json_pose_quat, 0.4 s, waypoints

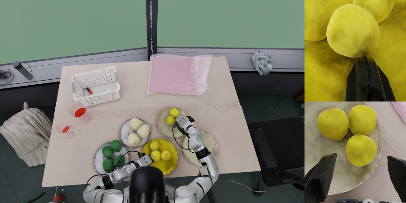R 398 -188 80, 67 22 -71, 61 -71 35, 67. L 193 -11 14, 39 -70 -59, -88 -48 -1, 0. Camera 22 -19 1097, 44 1 -90, 0 -100 -1
{"right": {"position": [0.398, -0.188, 0.080], "rotation": [0.037, 0.845, 0.376, 0.378], "gripper": 0.067}, "left": {"position": [0.193, -0.011, 0.014], "rotation": [0.226, 0.767, -0.456, 0.391], "gripper": 0.000}}

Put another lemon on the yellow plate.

{"right": {"position": [0.430, -0.185, 0.038], "rotation": [0.037, 0.845, 0.377, 0.377], "gripper": 0.068}, "left": {"position": [0.189, -0.005, 0.004], "rotation": [0.222, 0.777, -0.457, 0.373]}}
